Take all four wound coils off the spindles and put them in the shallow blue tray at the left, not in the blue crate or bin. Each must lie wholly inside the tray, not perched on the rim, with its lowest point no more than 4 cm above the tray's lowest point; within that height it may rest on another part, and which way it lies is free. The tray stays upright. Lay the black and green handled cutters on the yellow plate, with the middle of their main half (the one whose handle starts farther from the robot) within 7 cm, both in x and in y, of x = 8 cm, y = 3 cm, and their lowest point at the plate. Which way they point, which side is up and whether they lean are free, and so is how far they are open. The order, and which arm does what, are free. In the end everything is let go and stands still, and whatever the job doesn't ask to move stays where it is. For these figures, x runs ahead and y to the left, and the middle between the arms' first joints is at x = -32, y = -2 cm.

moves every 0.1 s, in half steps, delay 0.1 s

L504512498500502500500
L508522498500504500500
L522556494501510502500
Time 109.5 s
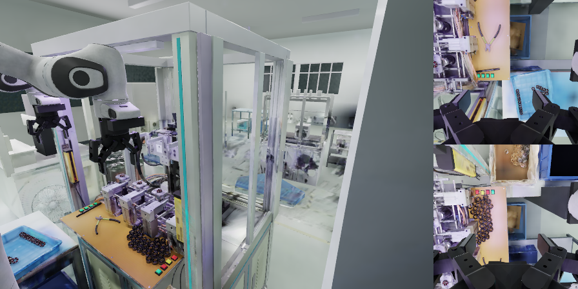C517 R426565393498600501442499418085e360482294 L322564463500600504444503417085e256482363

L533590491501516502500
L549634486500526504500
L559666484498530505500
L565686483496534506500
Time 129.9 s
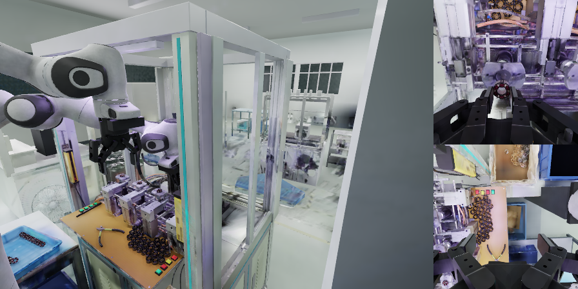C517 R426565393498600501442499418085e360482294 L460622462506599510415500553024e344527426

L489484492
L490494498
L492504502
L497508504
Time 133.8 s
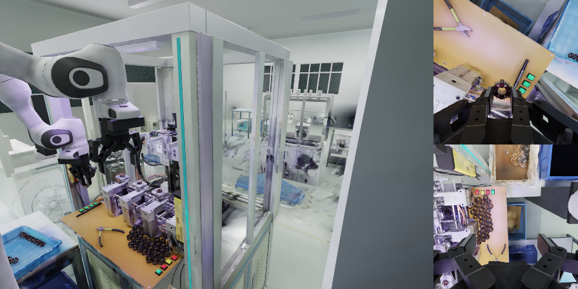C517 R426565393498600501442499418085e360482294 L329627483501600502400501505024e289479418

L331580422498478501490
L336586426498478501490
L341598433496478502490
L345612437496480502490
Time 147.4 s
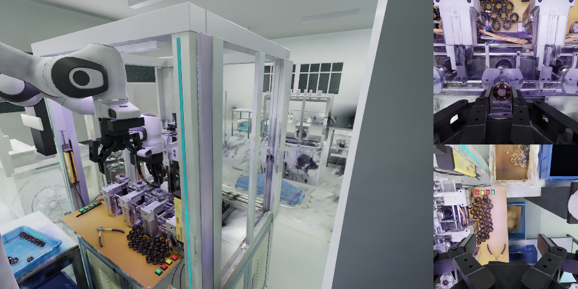C517 R426565393498600501442499418085e360482294 L425621482502600503416500554024e325507436

L343488509500478500490
L308482510499474503490
L286478505499470503490
L278476502501470502490
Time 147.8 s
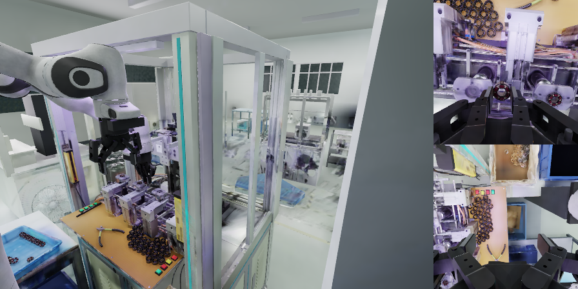C517 R426565393498600501442499418085e360482294 L407622485502600502411501546024e316499435

L280476496501470502490
L284478495501472502490
L288482490501474502490
L293486491503474501490
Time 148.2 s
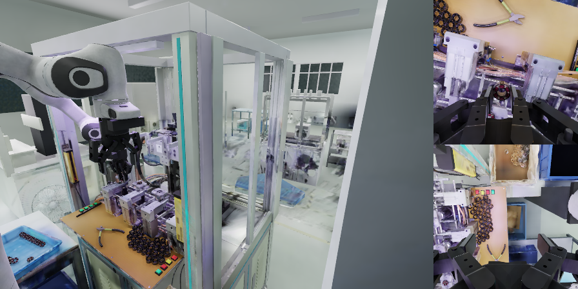C517 R426565393498600501442499418085e360482294 L376620487501600501405501531024e302487428

L297502480503474501490
L301514471503474501490
L310534456500474500490
L317550448500474500490
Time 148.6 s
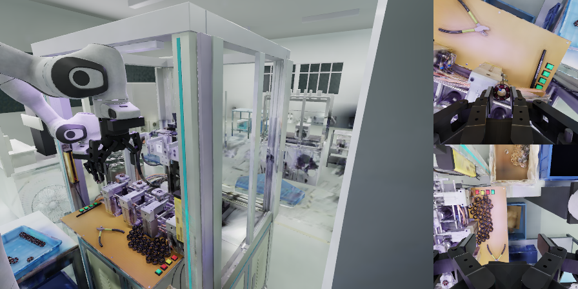C517 R426565393498600501442499418085e360482294 L345621486500600501402500517024e292480420

L326564440500474500490
L335574434500474500490
L338582436500474500490
L341586442500474500490
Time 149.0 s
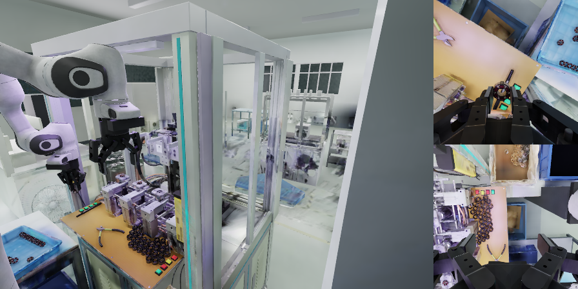C517 R426565393498600501442499418085e360482294 L318632478500600501400500503024e286478419

L340594455498476501490
L342604468498478501490
L340614484496480502490
L342622496496482502490
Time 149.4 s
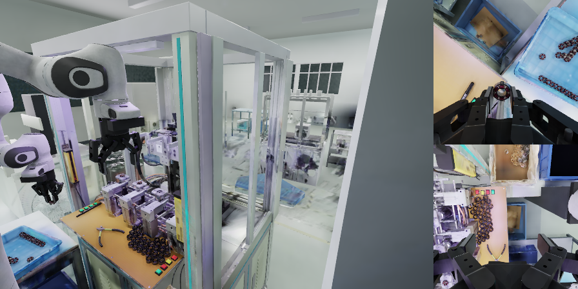C517 R426565393498600501442499418085e360482294 L293643470500600502401500487024e281481427

L341628510496482500490
L344632524496484500490
L344636539497484499490
L342638549497484499490
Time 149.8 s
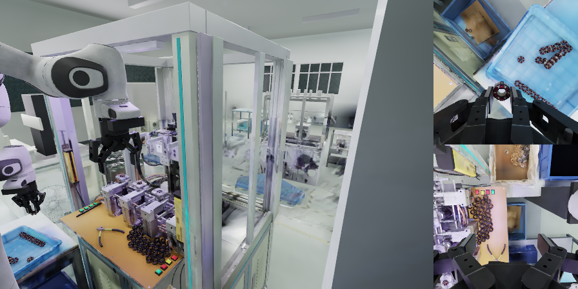C517 R426565393498600501442499418085e360482294 L268657469499600501403499475024e272492444

L352650551498484496490
L360660550498484496490
L386682544498488496490
L410700540500494496490
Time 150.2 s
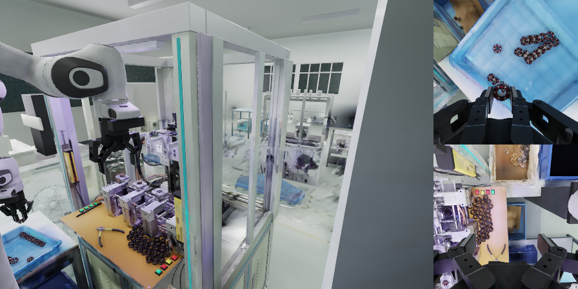C517 R426565393498600501442499418085e360482294 L244673474498600500407498463024e255509456

L452716534
L482726528502504495490
L505704524502506495490
L515678522503506496490
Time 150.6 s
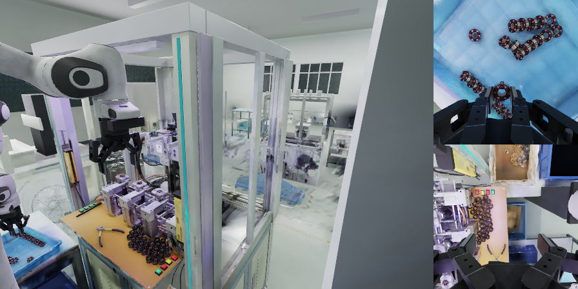C517 R426565393498600501442499418085e360482294 L233698476498600499408498460024e244533464

L515634522503504496490
L510596522
L506558522
L506536522
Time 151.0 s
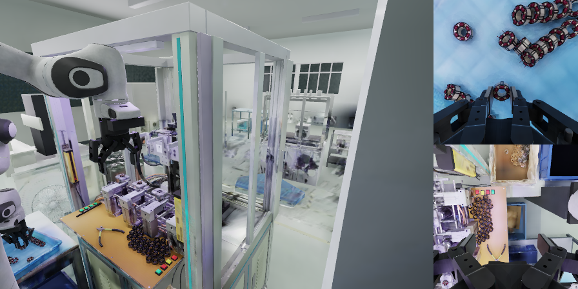C517 R426565393498600501442499418085e360482294 L234716476499600499408498462024e243551467

L508522518
L510520513
L511520510
L512520508
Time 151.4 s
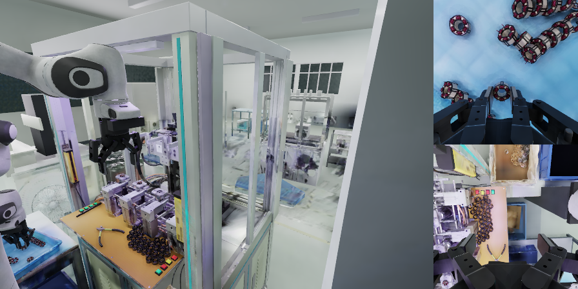C517 R426565393498600501442499418085e360482294 L233717477498600500407498462024e243553467

L512520508
L509516505
L505512502
L502506499
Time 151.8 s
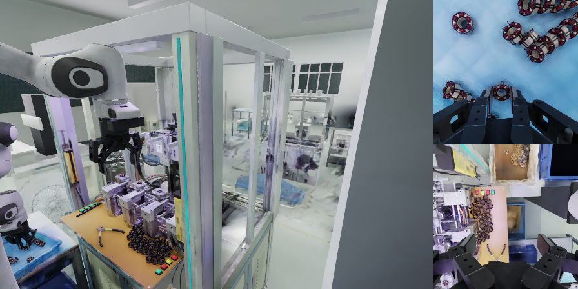C517 R426565393498600501442499418085e360482294 L235719479499600500408499462024e243555467

hold
L497496499
L497494499
L499494498
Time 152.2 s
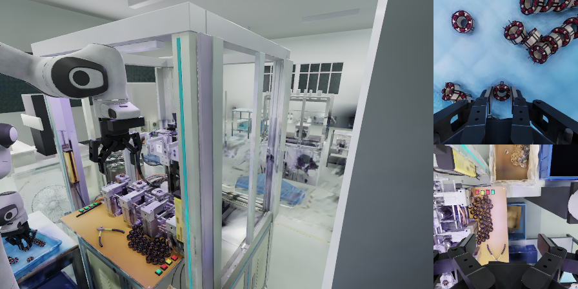C517 R426565393498600501442499418085e360482294 L235720479500600500408500462024e242556467

L499494498
L500494500
L500494500
L500494500
L500494500
L500494500500500500516
L500494500500500500516
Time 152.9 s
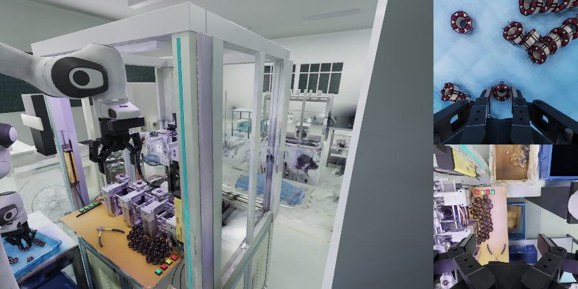C517 R426565393498600501442499418085e360482294 L234720478500600500408500462024e242556467

L500494500500500500516
L501496497500500500508
L503484496
L502472495
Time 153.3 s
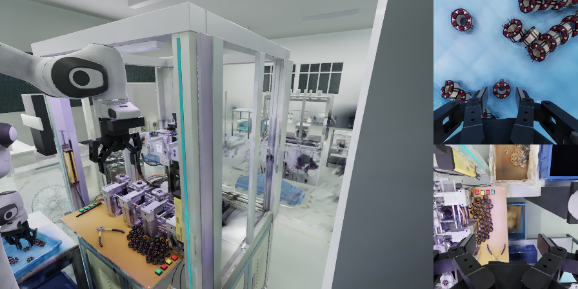C517 R426565393498600501442499418085e360482294 L234720479500600500408500462039e242555467

L504434494
L504398494
L509352491500506500500
L516318488498510501500
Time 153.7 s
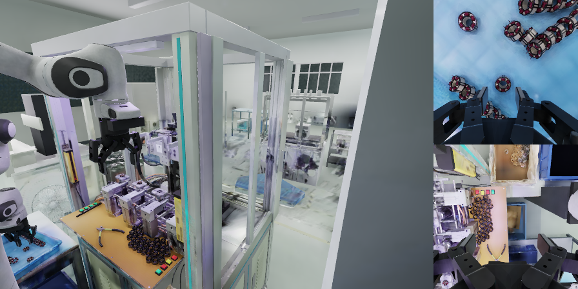C517 R426565393498600501442499418085e360482294 L235713480500600501407500462039e242548467

L542302476498514501509
L564296466496516502509
L601314455496520502508
L627334450496520502500
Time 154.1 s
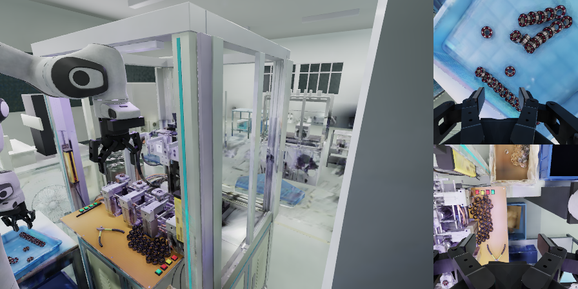C517 R426565393498600501442499418085e360482294 L240688480501600502406502467048e247524462

L648356449497520504500
L655372450497518504500
L655380454498516505500
L652384462500514504500
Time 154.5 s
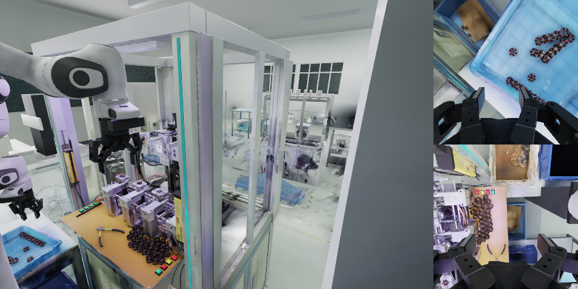C517 R426565393498600501442499418085e360482294 L262667474502600500402502478048e263503454

L652384476502514504500
L655382487502512504500
L656382503504518503500
L659382514505524502500
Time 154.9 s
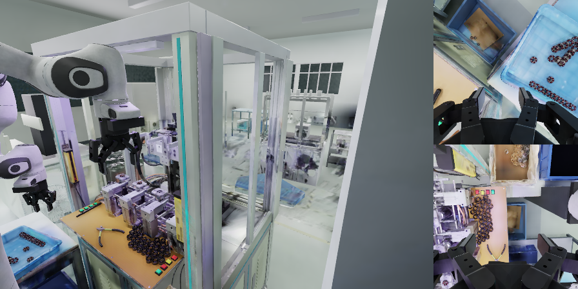C517 R426565393498600501442499418085e360482294 L286652470500600498401500488048e279489439

L659386530506528499500
L659392538506528499500
L660398554504530498500
L663402565504530498500
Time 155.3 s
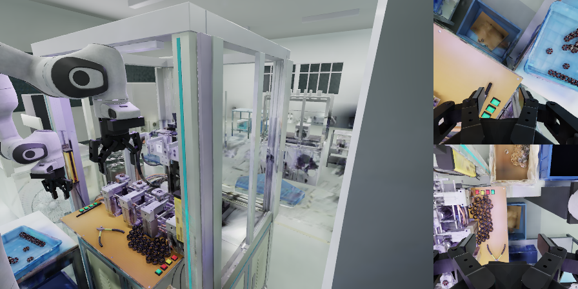C517 R426565393498600501442499418085e360482294 L309636473499600501400499503048e284479421

L672412570502532495500
L679422571499534494500
L689438569499536494500
L694452566497536493500
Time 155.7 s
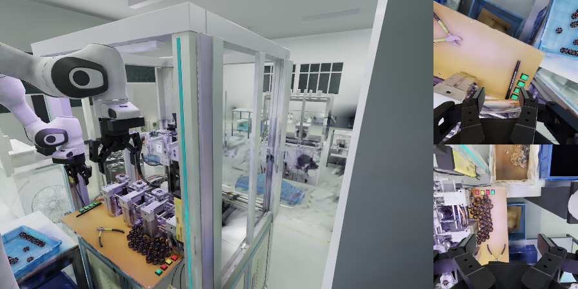C517 R426565393498600501442499418085e360482294 L332622483498600504402497519048e288477414

L703478567495538494500
L708500569495540494500
L710520572494540496500
L712532571494540496500
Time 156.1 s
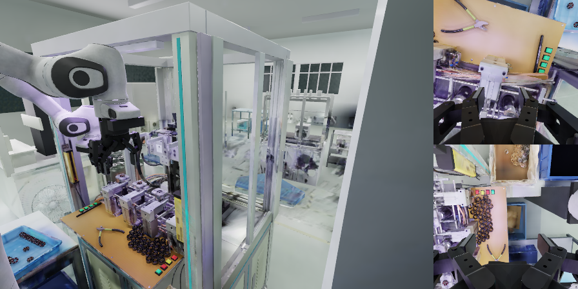C517 R426565393498600501442499418085e360482294 L357612491499600506406497535048e293480419

L696548565494536496500
L680558560494532496500e583604620
L641580547494524496500e573602605
L610594537494516496500
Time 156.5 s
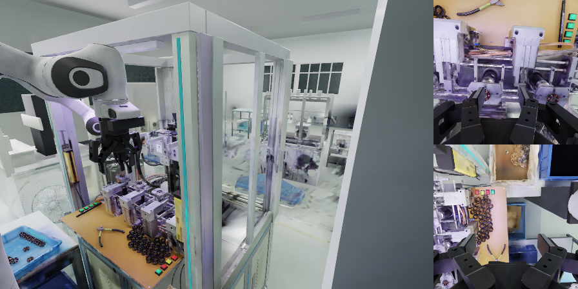C517 R426565393498600501442499418085e360482294 L381615499500600506413497550048e303489433

L575600524494508496500
L551598514494506496500
L539578508496504495500
L534558506
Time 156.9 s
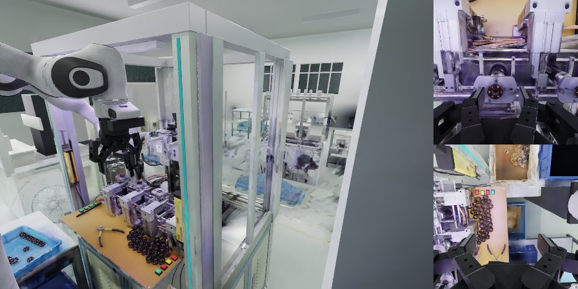C517 R426565393498600501442499418085e360482294 L389626502499600503415498553048e308499442

L534542506501502493500
L533532505502502495500
L533526505502502495500
L534524502502502495500
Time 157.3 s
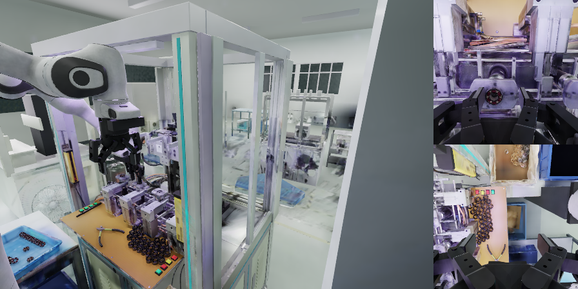C517 R426565393498600501442499418085e360482294 L389630503499600502416498554048e309502444

L534524502501502493500
L532524503501502493500
L530524504501500493500
L528524503
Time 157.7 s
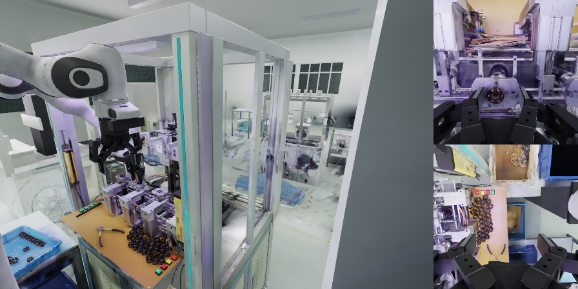C517 R426565393498600501442499418085e360482294 L390630503500600503416498554048e310502444

L521518501
L512510501
L504502500
hold
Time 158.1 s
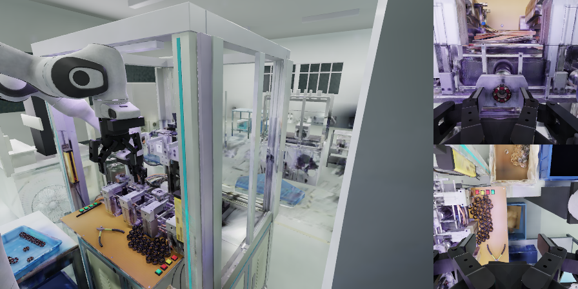C517 R426565393498600501442499418085e360482294 L393633503502600503416499554048e312504445

hold
L500502500500500500460
L500502500500500500460
L501502497499500498460
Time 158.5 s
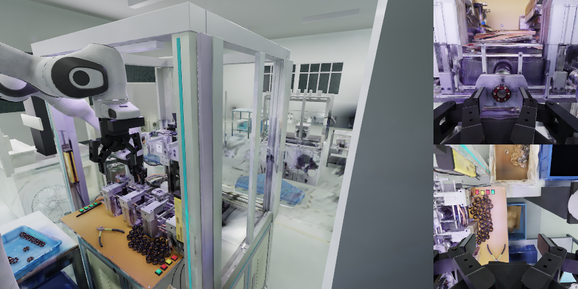C517 R426565393498600501442499418085e360482294 L393632503502600504416499554038e312504445

L494502496498500501469
L495504494498500501476
L495504494498500501476
L495492494498500501476
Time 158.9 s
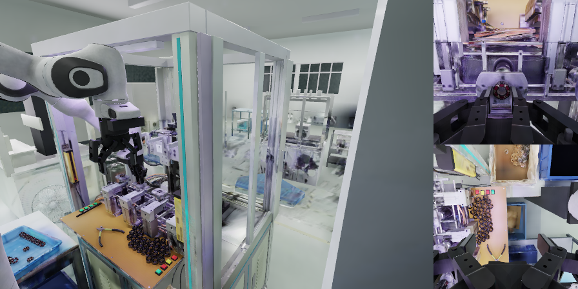C517 R426565393498600501442499418085e360482294 L393632504502600504416499554024e312504445

L495480494
L495456494
L495430494
L495418494
L495412494
L494424492
L487446486
